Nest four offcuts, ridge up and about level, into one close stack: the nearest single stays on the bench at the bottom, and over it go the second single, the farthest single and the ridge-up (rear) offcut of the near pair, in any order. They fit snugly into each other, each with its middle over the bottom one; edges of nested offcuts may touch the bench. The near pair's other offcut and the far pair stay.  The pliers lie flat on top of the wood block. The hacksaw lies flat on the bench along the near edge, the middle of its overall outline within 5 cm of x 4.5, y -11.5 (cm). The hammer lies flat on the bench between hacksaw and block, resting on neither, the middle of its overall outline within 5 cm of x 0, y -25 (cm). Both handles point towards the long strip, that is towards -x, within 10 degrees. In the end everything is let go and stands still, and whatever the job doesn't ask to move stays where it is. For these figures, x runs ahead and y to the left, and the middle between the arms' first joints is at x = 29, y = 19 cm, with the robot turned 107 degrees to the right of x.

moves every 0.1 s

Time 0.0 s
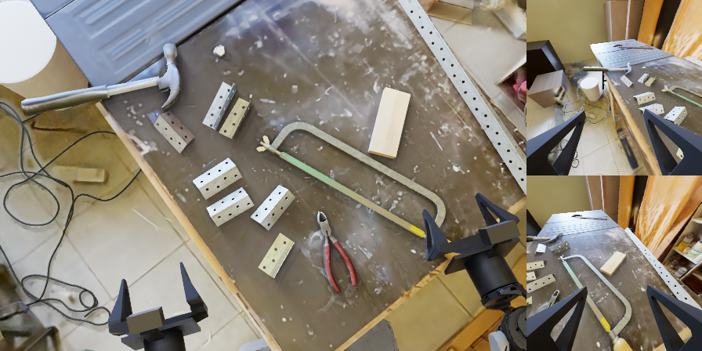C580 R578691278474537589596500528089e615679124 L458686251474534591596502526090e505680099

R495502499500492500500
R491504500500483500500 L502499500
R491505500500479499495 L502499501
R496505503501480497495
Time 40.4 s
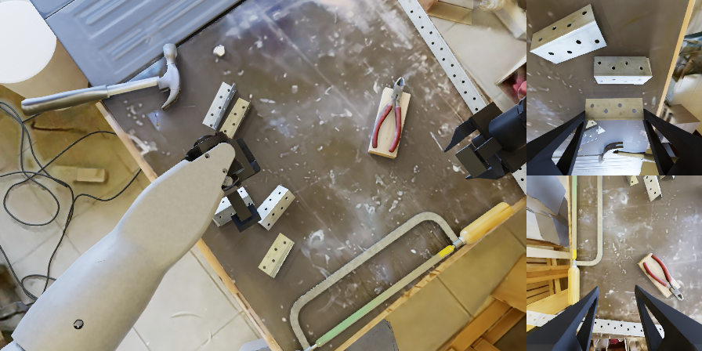C580 R583693295465591476444500583054e677616235 L482713293494599508414499448084e425632202

L509484472
L507500474
L505511477e496510487
L504510480499501501500e498510488
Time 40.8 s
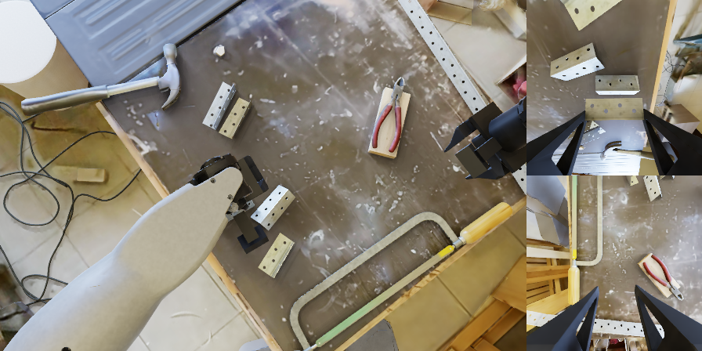C580 R583693295465591476444500583054e677616235 L485711285495599509414500450084e421631198

L505508484
L503504490
L500503497
L499506499
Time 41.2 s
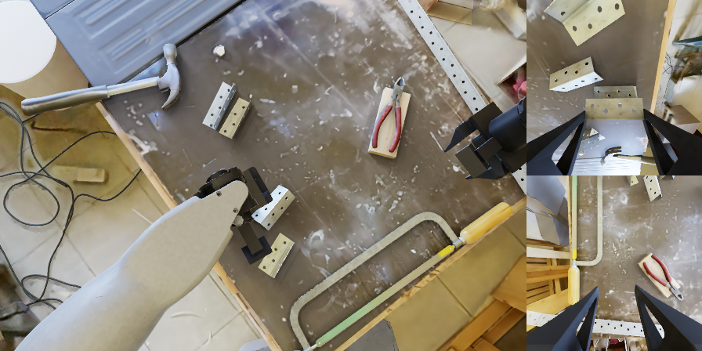C580 R583693295465591476444500583054e677616235 L486713281495600508413499450084e421633196

L499508499
L500509499
L500510499
L500507498
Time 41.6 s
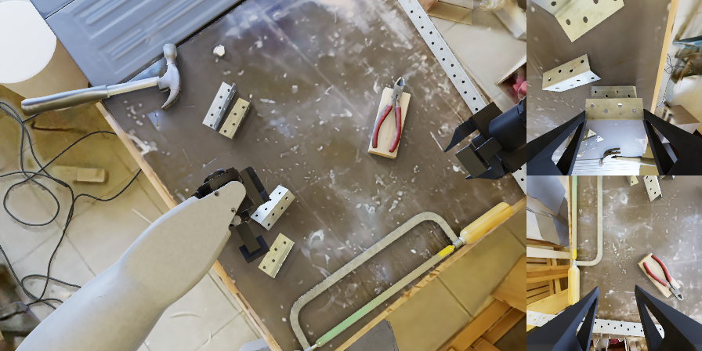C580 R583693295465591476444500583054e677616235 L485715281494599508414499450084e421634196

L501504498
L501502499
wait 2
L502503497500502499500
L502506495
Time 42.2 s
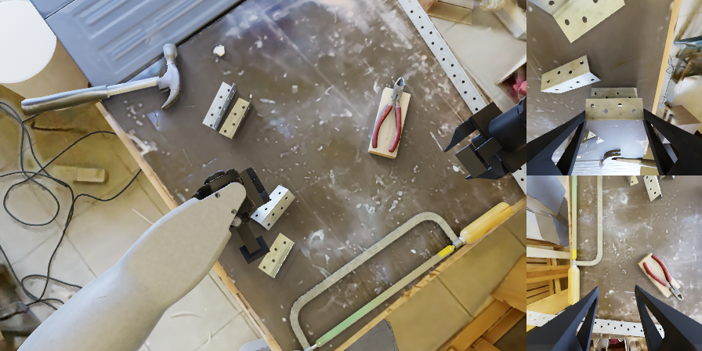C580 R583693295465591476444500583054e677616235 L486716281495599509413500450084e421635195

L501508495
L500509496
L499506498
L498504499
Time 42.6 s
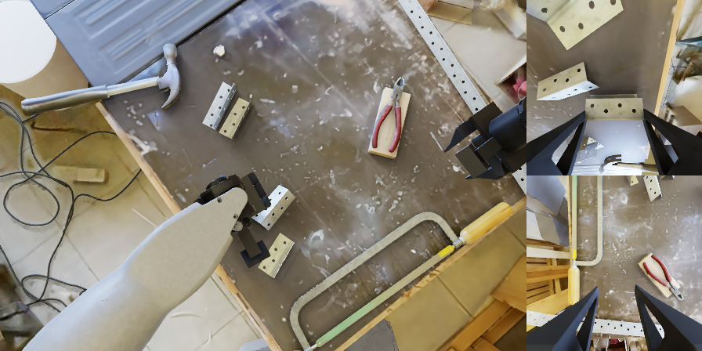C580 R583693295465591476444500583054e677616235 L486719279495600508413500451084e421635195

L499502500499501500514
L499501500499501500507
L500501500500500500506
hold
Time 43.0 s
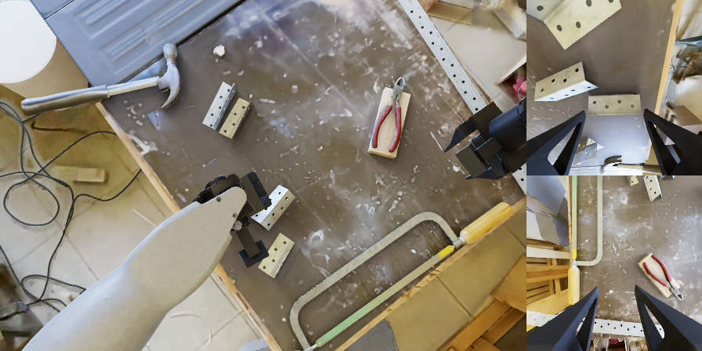C580 R583693295465591476444500583054e677616235 L486719279495600508412500452089e421635195

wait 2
L500492500
L500484500
L511480498501493498500
L520479500502486497500
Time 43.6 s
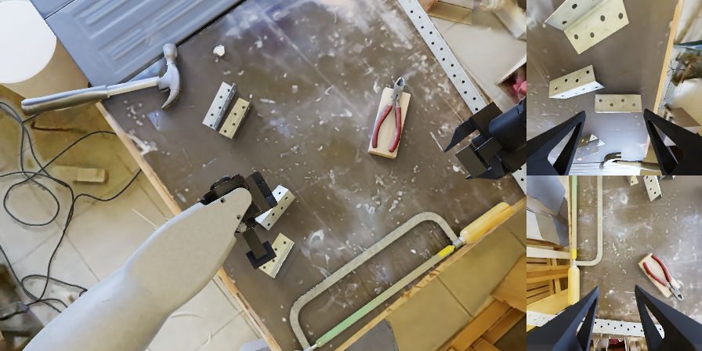C580 R583693295465591476444500583054e677616235 L489714279496600508416501446089e421635195

L529488498503483496500
L531498494502485497500
L526504491500491498500
L522505492500492498500
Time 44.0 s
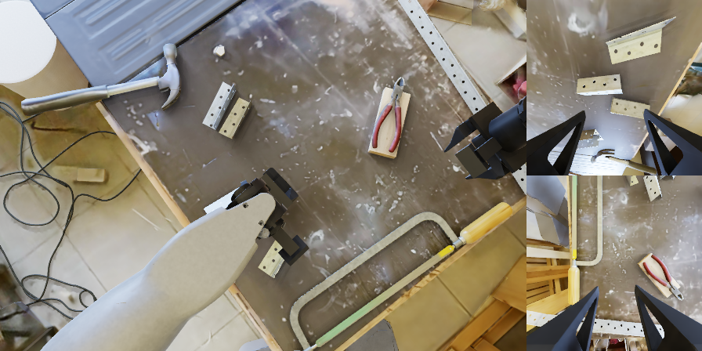C580 R583693295465591476444500583054e677616235 L499713278498599511428506431089e424639196

L517504497502491498500
L515504498502491498500
L513503498501493498500
L509503498500496499500
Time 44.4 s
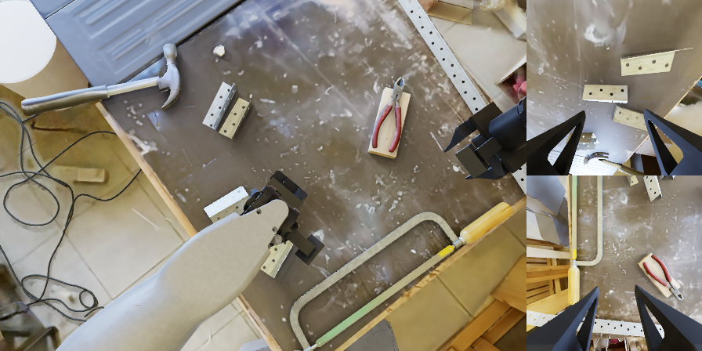C580 R583693295465591476444500583054e677616235 L503714277498599512436508424089e426641196

L507504500
L503505502
L502507503
L501507503
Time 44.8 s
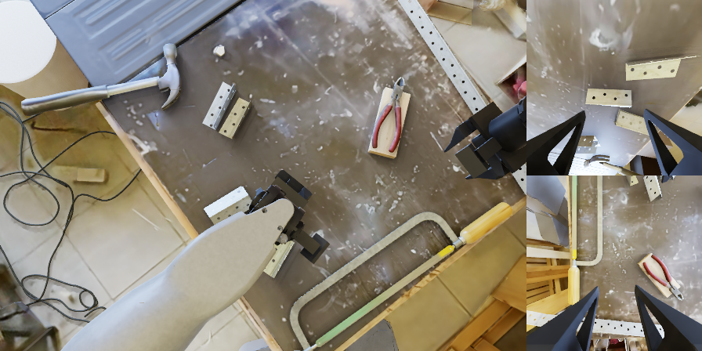C580 R583693295465591476444500583054e677616235 L505716278499599512436509423089e428643197

L502507503
L502505502e505507498
L501503501e503506498
L501503498
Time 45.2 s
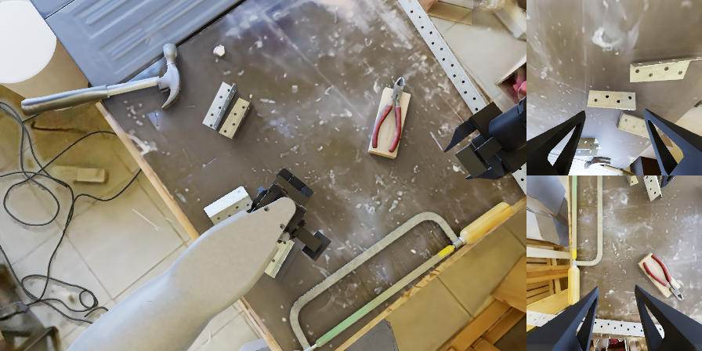C580 R583693295465591476444500583054e677616235 L506717278499599513437510423089e430645196

hold
hold
hold
L499503503500501501500
L498506507500503501500
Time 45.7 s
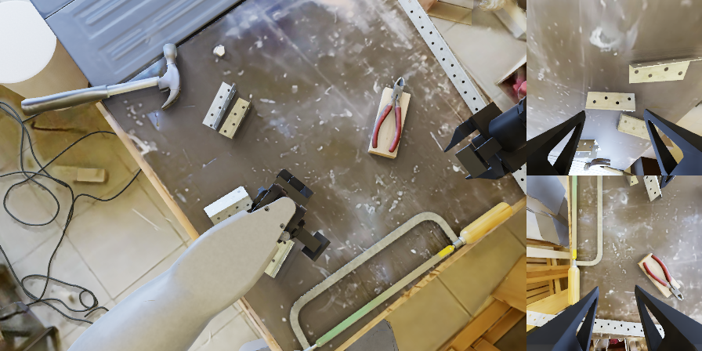C580 R583693295465591476444500583054e677616235 L506718278499599512436509423089e430645197

L500506507
L501505505
L503503505
L505502506
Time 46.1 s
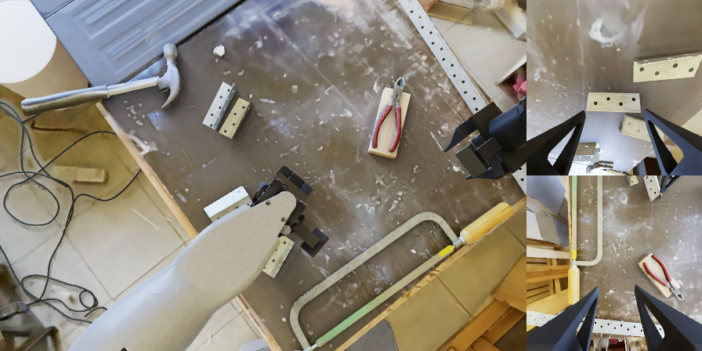C580 R583693295465591476444500583054e677616235 L505720280499599512435508425089e431645198

L505503505500500501500
L503505503499500502500
L501504501497499503500
L499502500496499503500
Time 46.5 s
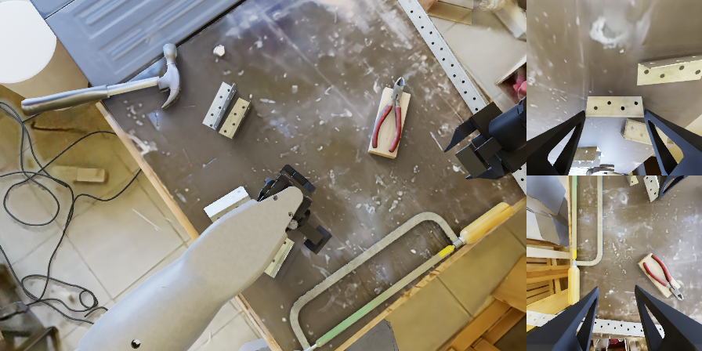C580 R583693295465591476444500583054e677616235 L506722281495599509435504424089e434646200

L500499501497500503500
L499498501497500503500
L500499501498500502495
L501499501499500500495
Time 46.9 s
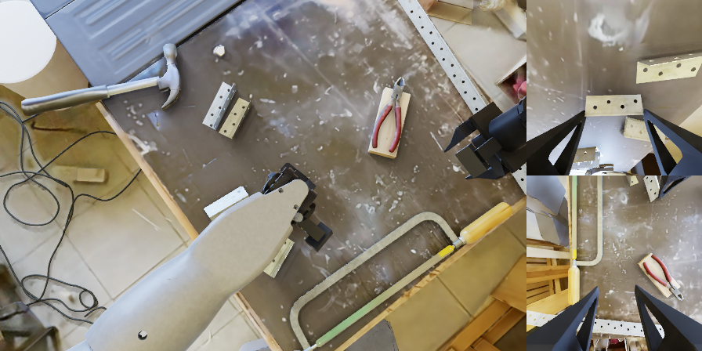C580 R583693295465591476444500583054e677616235 L506722281492600506435499424086e436646202

L500500500500500500490
L499500500500500500490
L499500500500499500490
L500500500500500500495
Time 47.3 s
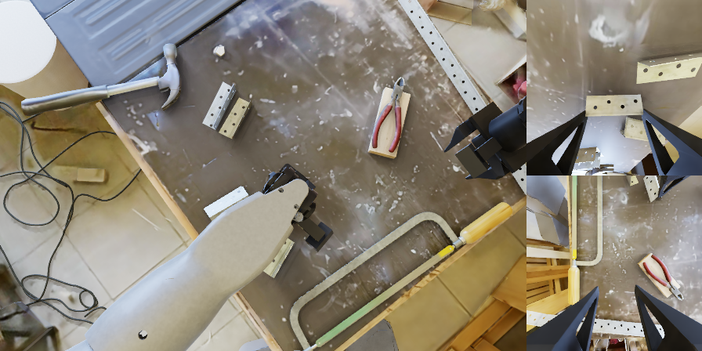C580 R583693295465591476444500583054e677616235 L506722281492600506435499424083e436645202

L500500500500500500495
L500486500500500500495
L500472500500500500505
L491466500501507500500
